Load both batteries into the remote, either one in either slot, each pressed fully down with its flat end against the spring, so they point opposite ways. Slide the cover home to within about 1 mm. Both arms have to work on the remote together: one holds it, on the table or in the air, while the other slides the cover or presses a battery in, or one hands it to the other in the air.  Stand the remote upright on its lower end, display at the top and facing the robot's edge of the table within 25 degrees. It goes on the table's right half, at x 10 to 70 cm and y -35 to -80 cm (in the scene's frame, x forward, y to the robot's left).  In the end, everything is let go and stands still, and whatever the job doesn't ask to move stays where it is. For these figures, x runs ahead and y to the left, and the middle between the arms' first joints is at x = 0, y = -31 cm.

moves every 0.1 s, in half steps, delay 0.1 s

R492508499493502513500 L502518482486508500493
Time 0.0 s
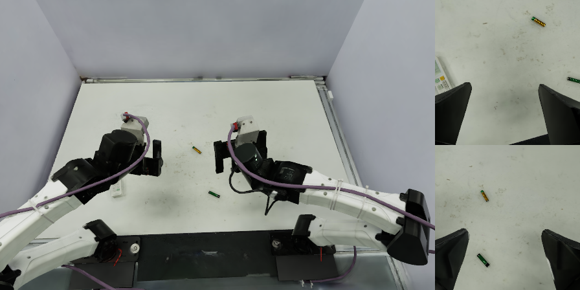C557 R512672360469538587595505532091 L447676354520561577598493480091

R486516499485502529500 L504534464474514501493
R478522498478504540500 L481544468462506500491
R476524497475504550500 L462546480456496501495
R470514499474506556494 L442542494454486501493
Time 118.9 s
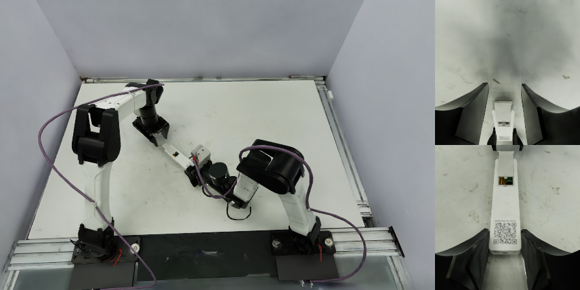C557 R474718371428522565567500574036 L442719399492599507566500575045

L500496500
hold
L500496502
L500496502
L500496502
L500496502
L500496502
L500496502
hold
L500496502
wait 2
L500496502
L500496502502498500464
L500496502502500500464
L500498502502500500473
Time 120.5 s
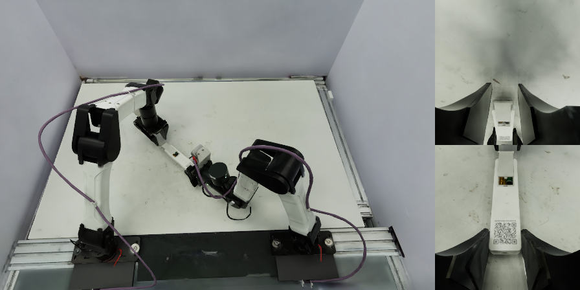C557 R474718371428522565567500574036 L442719399492599507566500575010

hold
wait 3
L509498493
L518498484
L527498477
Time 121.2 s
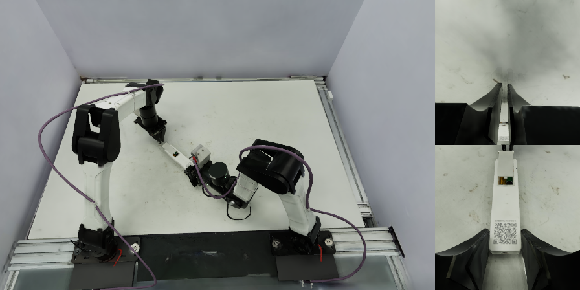C557 R474718371428522565567500574036 L442719399492599507566500575008

L531500471
L537502470
L539504470500500498500
L535504470496500496500
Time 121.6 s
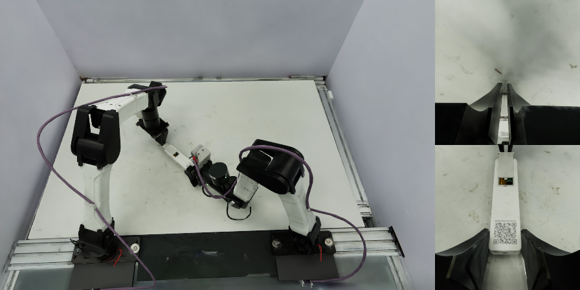C557 R474718371428522565567500574036 L446718395492599506567501574008

L533504469493500493500
L536504466489500491500
L539506456485502488500
L546506449481504486500
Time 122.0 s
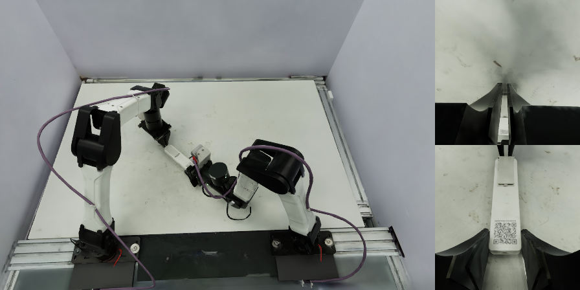C557 R474718371428522565567500574036 L447718394492600506566501575008

L553506439478506484500
L546506445481506486500
L544504444481504486500
L530504463487504491500
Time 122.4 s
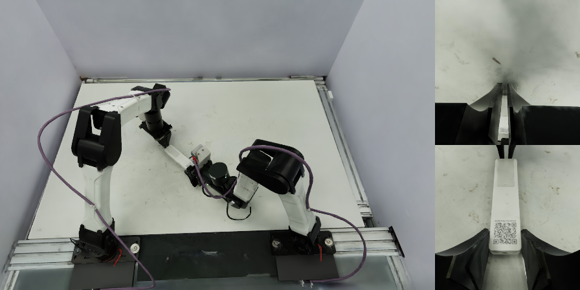C557 R474718371428522565567500574036 L448719393493600505567501575008

L519504476489502493500
L512502485492502495500
L511502487492502495500
L505502494494502497500
L500500500498500498500
L495500506
L495502510500500500500
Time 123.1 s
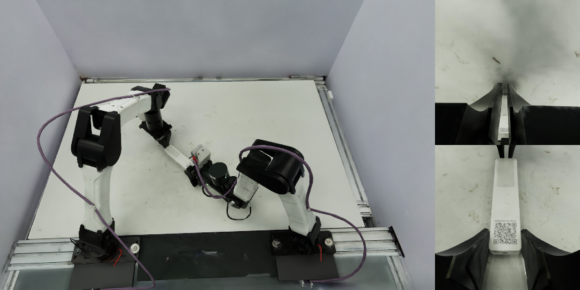C557 R474718371428522565567500574036 L448718393493600505566500575008

L493502513502500502500
L490502515
L488506515502500504500
L486506515
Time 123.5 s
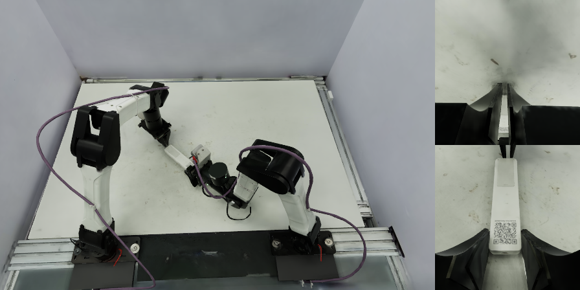C557 R474718371428522565567500574036 L448717395494600507566498575008

L489512509
L491512505
L494516501
L494516499497504506500
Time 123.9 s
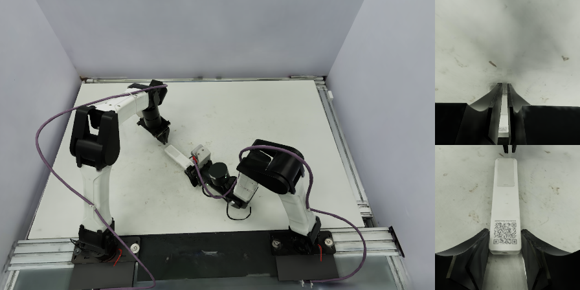C557 R474718371428522565567500574036 L447716396494599508565498576008

L494516499497504506500
L494516499498504504500
L496516500
L496514500
L498512498
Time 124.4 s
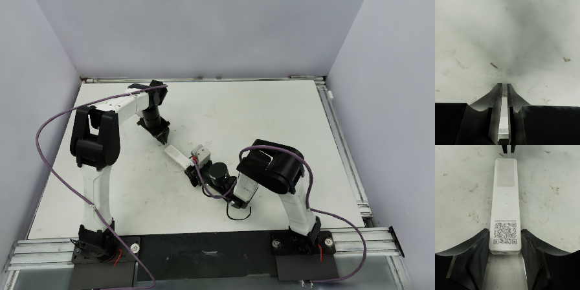C557 R474718371428522565567500574036 L446717396493599508566499575008

L498506500
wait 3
L486482500
L470464497502498500500
R500484498 L457446489502498500507
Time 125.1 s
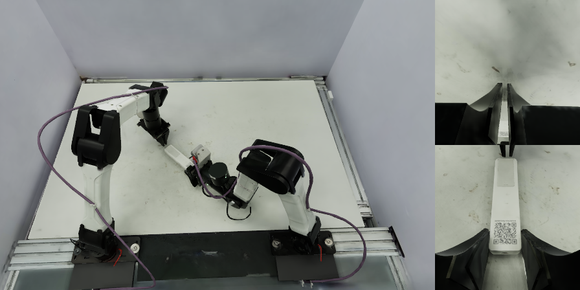C557 R474718371428522565567500574036 L445718396492599507566500575008

R502468496498500500490 L452430479502498500507
R520448482485506492490 L453412471504500500513
R537428470471510487490 L454406463504502500508
R550418463460516482490 L452412457502502500513
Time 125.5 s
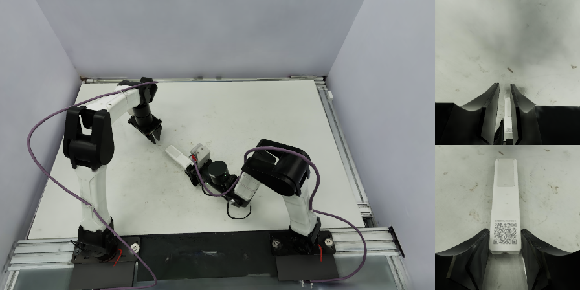C557 R476713370429528565568500574036 L437710395492599508565499576021

R559432458452520479490 L451422450498502500508
R563464458445522470490 L465448456496502502506
R565482459441524466490 L482470464494504499500
R569482457441524466490 L497486472
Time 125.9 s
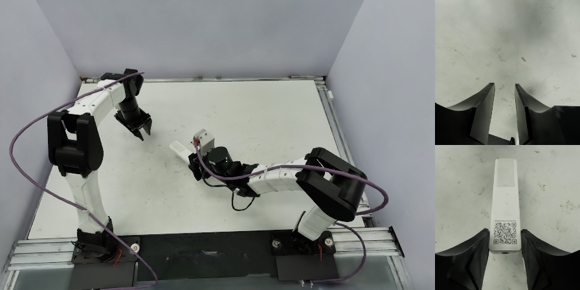C557 R482700365436545562573509568036 L431701392491599509564499576029

R571472457443524468490 L502492478
R573466460445524470490 L504492480
R571464461445524470490 L506492483
R572466466445524472490 L504492484
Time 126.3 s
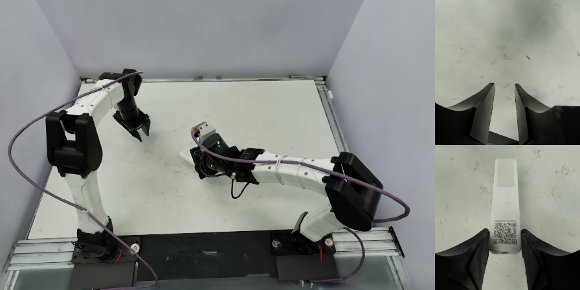C557 R489694360450568554580513558036 L430701391491599507566500576029

R572470468445524472490 L503492488
R570478469443524472490 L505492494
R568488469441522469490 L504496498
R568494469441522468490 L504502498
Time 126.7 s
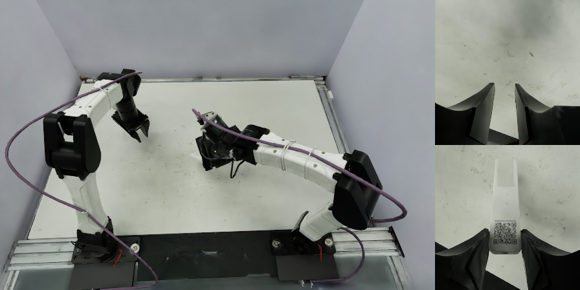C557 R496687359464583541587515546036 L430699389491599508566500575029

R568494467441522469490 L504502500
R568494469441522469490
R566496469441522471490
R565500471443522472490
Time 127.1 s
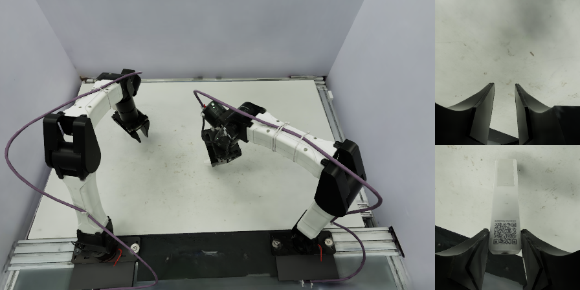C557 R504686358479595522593513534036 L430700389492599507566500575029

R565504471443522472490
R561504472444520474490
R555502476450518477490
R547500475456516479490
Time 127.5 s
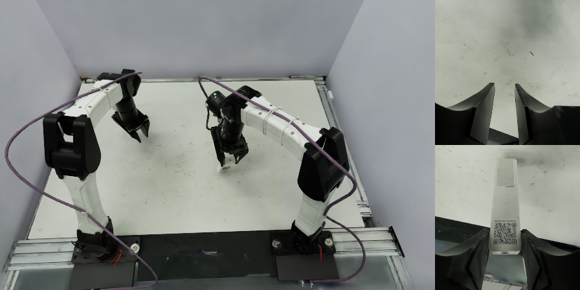C557 R511687357491600501597508522036 L430700389492599507566500575029

R535496474467510484490
R531492475471508487490
R528492479473508487490
R530494483471510487490
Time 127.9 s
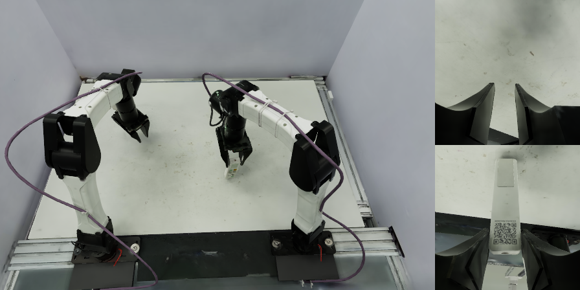C557 R514688356497599491598505518036 L430700389492599507566500575029

R532498485471512487490
R534498484471510487490
R526492481477508489490
R518488482483504492490
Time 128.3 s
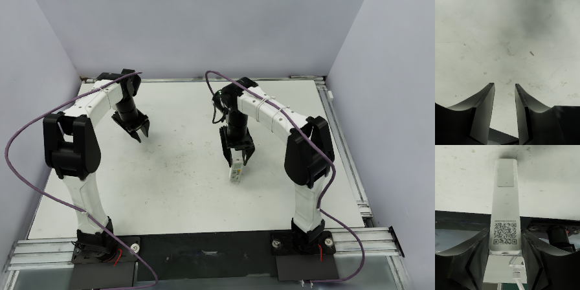C557 R518689357501598482599501513036 L430700389492599507566500575029

R514488481487502495490
R512488481487502495490
R512490483487502495490
R512490483488502495490
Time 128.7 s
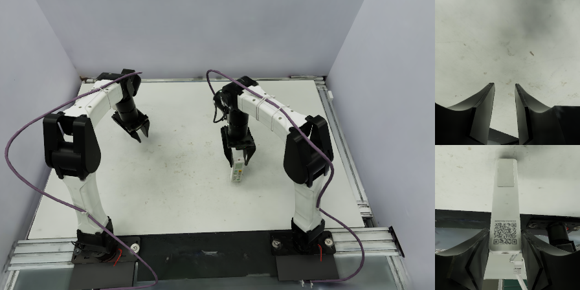C557 R518688356502598481599501512036 L430700389492599507566500575029

R510492485490502497490
R509494489492502497490
R507496493
R502498496
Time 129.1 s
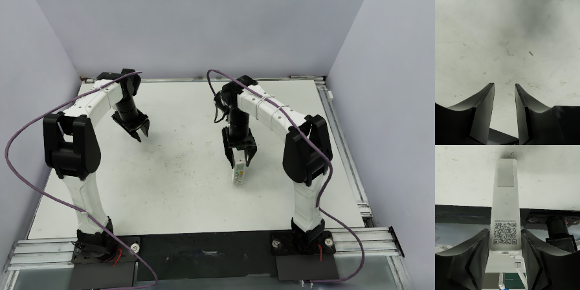C557 R519687354503597477599500511036 L431699389492599508566500575029

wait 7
R498508502
R498514504
R498516504
R500522502
